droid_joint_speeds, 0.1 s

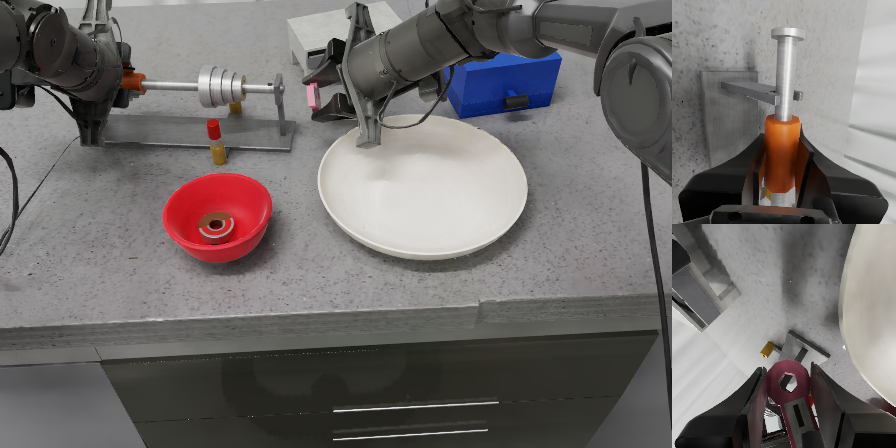R joints 16 115 -88 55 40 57, 472 -34 62, 40 65 -64, -83 -3 -55, 36. L joints -13 105 -79 13 23 -106, 505 201 71, 71 -5 -70, 70 -10 71, 24. Camera -133 -34 480, 69 -1 -72, -4 -100 -2

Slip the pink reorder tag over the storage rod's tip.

[0.04, 0.05, 0.05, 0.22, -0.11, 0.15, 1.00, 0.00, 0.00, 0.00, 0.00, 0.00, 0.00, 1.00]
